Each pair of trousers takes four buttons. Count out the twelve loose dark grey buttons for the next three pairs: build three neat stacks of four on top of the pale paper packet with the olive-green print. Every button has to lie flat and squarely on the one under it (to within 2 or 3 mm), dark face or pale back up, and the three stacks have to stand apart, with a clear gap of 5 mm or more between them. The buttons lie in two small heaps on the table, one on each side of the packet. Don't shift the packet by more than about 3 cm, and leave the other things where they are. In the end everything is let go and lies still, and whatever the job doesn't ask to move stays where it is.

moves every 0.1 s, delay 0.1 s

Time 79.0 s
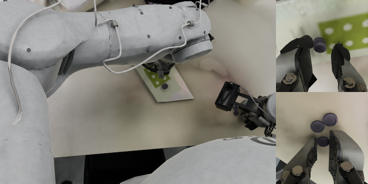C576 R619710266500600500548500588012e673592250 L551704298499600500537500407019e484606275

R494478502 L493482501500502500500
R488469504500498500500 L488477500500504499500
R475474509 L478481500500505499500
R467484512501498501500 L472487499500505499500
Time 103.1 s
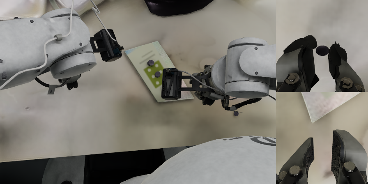C576 R582698280500600501509499600019e652598272 L499699286499600499537499407012e439596256

R535502484499510500500 L539498506
R524501489500507500500 L527498505
R522502489500506500500 L527499505
R523502489500508500500e521500477 L532500506
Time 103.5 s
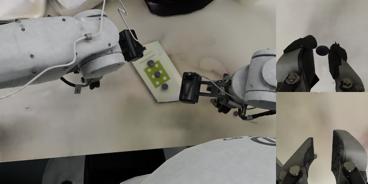C576 R593698276500600501520499598019e661596265 L511699287499600499537499407012e447600262

R529503486499510500500e524500473 L540499505
R519502490499507500500 L527499505
R517502492500506500500 L527500505
R518502492500508500500 L532501506
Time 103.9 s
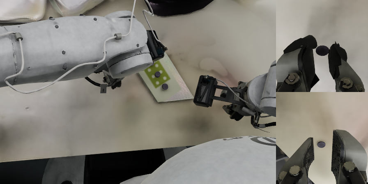C576 R602699272500600500530500595019e668596257 L523699288499600499537499407012e456604266

R523504489500510500500 L541500505
R515502493500506500500 L527499505
R513502493499506500500 L526500504
R512502494500508500500 L530502505
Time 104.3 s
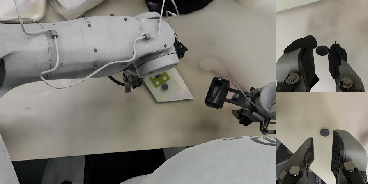C576 R609700268500600500540500591019e672594251 L535700289499600499537500407012e466607270

R514503494500509500500 L536501504
R510503494499506500500 L527501504
R509502495500507500500 L521501504
R507502497500507500500 L518501504e519497506
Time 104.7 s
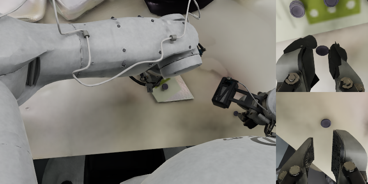C576 R614701266500600501550499586019e674593248 L546702290499600499537500407012e476609272

R506502496499506500500 L516500504e517495507
R505502498500505500500 L511501505
R505501500500504500500 L508501504
R504501500500503500500 L508501502
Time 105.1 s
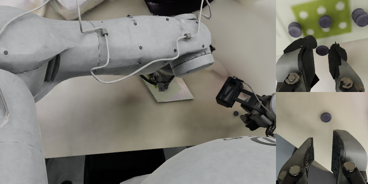C576 R616702265500600500556500583019e675593246 L552702290500600499537499407012e481609273

R502500501 L505500501
R502501500500503500500 L504501501
R502501500500504500500 L505501502e507495504
R503501500500505500500 L506501501e509494505
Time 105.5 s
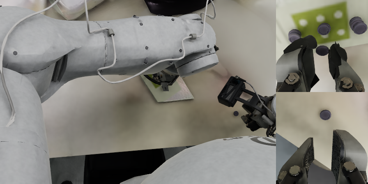C576 R616702264500600500559500580019e676592245 L554702290500600498537498407012e483609273

R503501501500504500500 L505500504
R502501501 L502500503
R501500502 L501500502
hold
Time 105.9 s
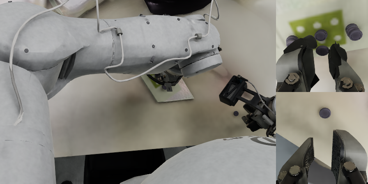C576 R617702264500600499562500579019e676593244 L555703290500600499537499407012e485608274

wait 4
R498504502
R496508504
R493512504
R494513503
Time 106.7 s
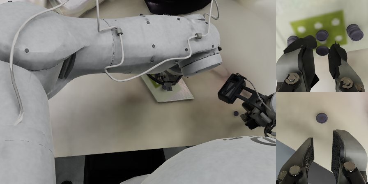C576 R616705266500600500562500578019e675594246 L555703291500600499537499407012e485608274

R495509501
R497508500 L501502501
R497508500 L502503501e505496503
R498507500 L502504500e505496503
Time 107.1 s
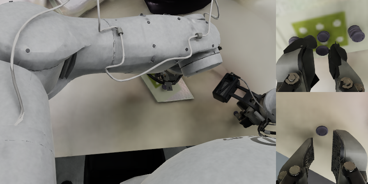C576 R615708266500600500562500578019e673596248 L556703291500600499537499407012e486607275

R498506499 L501504501
R498506499 L501505500
R498506499 L501505499
R499505499 L500506498
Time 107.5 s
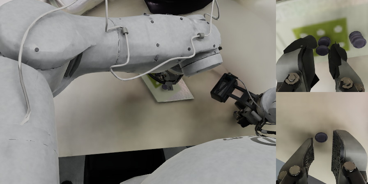C576 R615711267500600500562500578019e672597249 L556705292500600500537500407012e487607275

R499503498 L500504498
R499503498 L500503498
R498502498 L500502498
R499501498 L500502498
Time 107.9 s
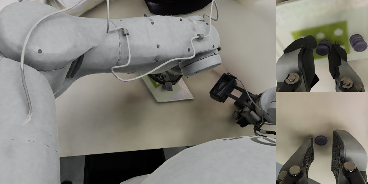C576 R615711267500600500562500578019e672598249 L556706292500600500538500407012e488607275

R499501498500500500490 L500501498500501500507
R499501498500500500490 L500501498500501500507
R500501499500500500494 L500500498500500500505
hold
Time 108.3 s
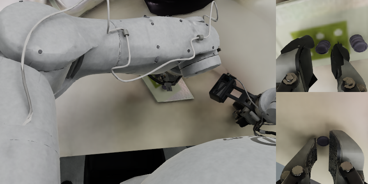C576 R615711267500600500563500578012e672598249 L556706291500600500537500407018e488607275

hold
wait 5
R500498499 L500498500
R500496499 L500495500
R500492499 L500491501
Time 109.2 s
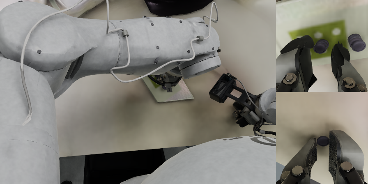C576 R615711266500600500563500578012e672597249 L556706291499600500537500407018e487607275

R500488501 L501488502
R497481503501497500500 L502479502500497499500
R493475504501495500500 L502470503501494498500
R487478507501493501500 L498464505502491498540
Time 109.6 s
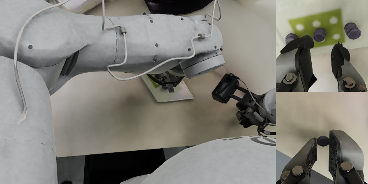C576 R614705266501600499560500580012e673595249 L555699290499600500541500409018e484605276

R483484509501491501500 L495462505502490498540
R482488509500491501500 L494464505502490497529
R480490510500492501500 L486469506502491497510
R479493511501493501500 L477473506502491498500e470479502
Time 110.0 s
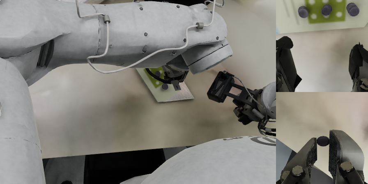C576 R608700269500600499551501586012e671595253 L551686291501600502553501415059e476599277

R477494512501492500500 L473475507502491498500e468478500
R484496508500494500500 L481483507502495499500
R481497510501494501500e489508511 L477490505502494499500
R477498512500494500500e485511514 L471491506502492498500
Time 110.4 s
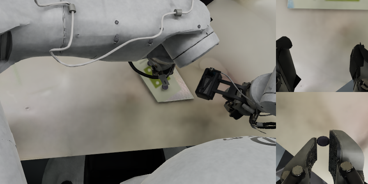C576 R601699273500600500543500590012e666597259 L541680292502600504562502421059e465594276

R470498513500493500500 L465491508502490498500
R478498510500494500500 L478492507502493498500
R477499510500494501500 L478494506502493498500e478490491
R472500514501493500500 L472495508502492498500e474490487
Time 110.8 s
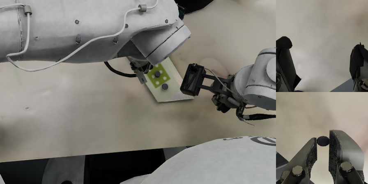C576 R592699276500600499535501594012e659600265 L530678294504600506570501429059e454591271

R466500517501492500500 L462497509502491499500
R475500512500495500500 L474499505501494499500
R476500512501495501500 L476499504501493498500
R472502514501493500500 L472499505502492498500
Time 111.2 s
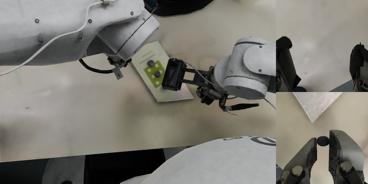C576 R581699281500600500527500596012e649603271 L518678296504600508577502437059e444589265

R467502516500492500500 L464500507502490498500
R476501512500495500500 L476499506501493498500
R480501510501495500500 L475499506501494499500
R480502510500493500500 L471500508502493498500
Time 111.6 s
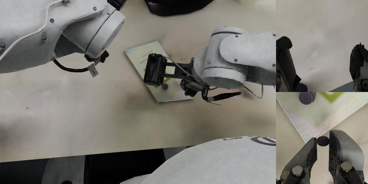C576 R571700286500600500518500598012e640605276 L505678298505599510584502445059e436587257

R477502511500493501500 L466502508502491498500
R483501509501495501500 L476501506502493499500e487502481
R487501507501495500500e485495508 L480501506502493499500e490503484
R489501506500495500500e486494508 L482501505501493498500
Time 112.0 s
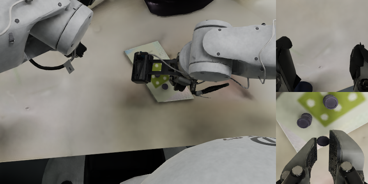C576 R564702289500600500510500600012e634605279 L494680300505599513589502455059e431586250

R491501506500495500500 L482501506501493498500
R493501505501496500500 L486500506502495499500
R494501503501496500500 L489500505502496499500
R495500503500497500500 L491500505501497499500
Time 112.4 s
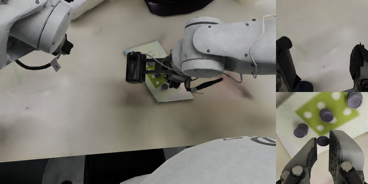C576 R561702291500600500504500600012e630604280 L488681300505599514592501462059e429586246

R497500502 L495499504
R497500502500498500500 L496498505501498499500
R496500502 L496499505502497499500
R496500502501497500500 L494499505502496499500
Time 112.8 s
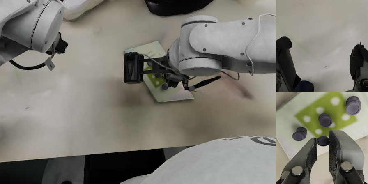C576 R560703291500600500501500600012e628604281 L486681301505599515593500464059e428586245

R496500502501497500500e494495504 L494500504501496499500
R497500502500497500500e494494504 L495499505501497499500
R499499503 L497499505
R499499502 L499498504
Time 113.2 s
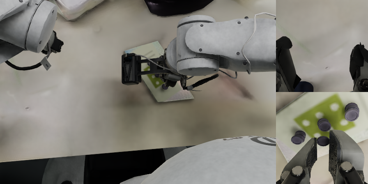C576 R559703292500600500498500600012e627603282 L483682301505599515595500468059e427586244

L501498504
L501497504
L501497504
L501497504
L501498503
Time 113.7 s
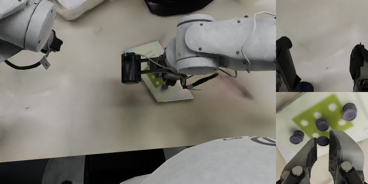C576 R558703292500600500498500600012e626603282 L483681302505599516595500468059e427586244

L501499502
hold
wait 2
R498502499
R497504499
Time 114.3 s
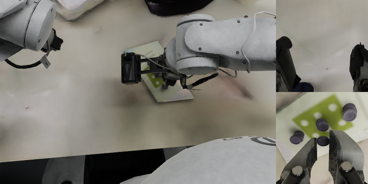C576 R558703292500600500498500600012e626603282 L484681302506599516595500468059e427586244

R498504499
R498505499
R497506499
R498507499
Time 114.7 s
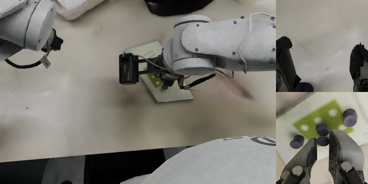C576 R557704292500600500497500600012e625604282 L484681302506599516595500468059e427586244

R500506499
R501505499
R500504499
R500502500
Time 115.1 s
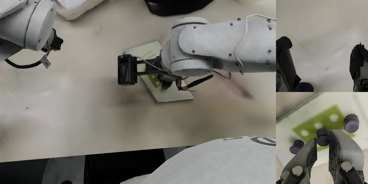C576 R557706292500600500498500600012e624605281 L484681302506599516595500468059e427586244

hold
R501501500500500500507
R501501500500500500507
R501501500500500500505
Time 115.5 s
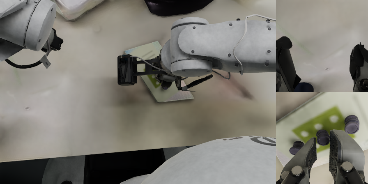C576 R557706292500600500497500600017e624605281 L484681302506599516595500468059e427586244

hold
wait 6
R500496500
R499492500
R498485500
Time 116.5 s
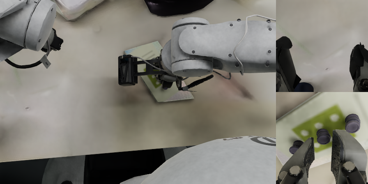C576 R557705291500600500497500600018e625604282 L484681302506599516595500468059e427586244

R497480501
R497476501500500501540
R496473501501500501540
R494474502501500500540
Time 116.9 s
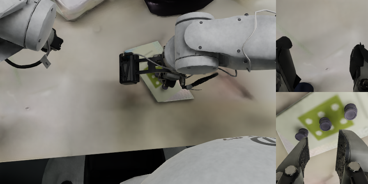C576 R557697291500600500498500600049e626601283 L484681302506599516595500468059e427586244

R493475501500500500521
R492480501500500501509
R492483501
R494489500e494486506
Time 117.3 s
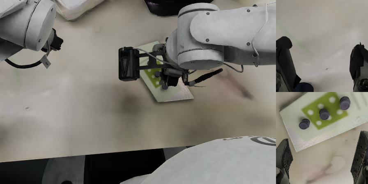C576 R555690292500600499498501600069e626597284 L484681302506599516595500468059e427586244

R495492500e493485506
R498495501
R499497501
R498499499
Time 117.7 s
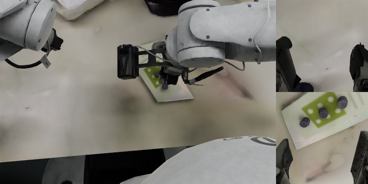C576 R554688292500600500498500600069e625594285 L484681302506599516595500468059e427586244

R498499499
R498499499
R498499499
hold
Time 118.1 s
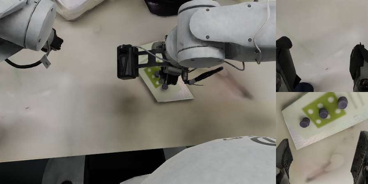C576 R554688292500600500498500600069e625594285 L484681302506599516595500468059e427586244

hold
hold
hold
hold
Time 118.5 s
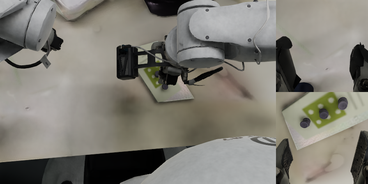C576 R554688292500600500498500600069e625594285 L484681302506599516595500468059e427586244

hold
hold
hold
hold
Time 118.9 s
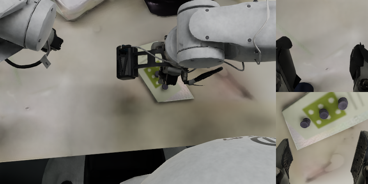C576 R554688292500600500498500600069e625594285 L484681302506599516595500468059e427586244

done
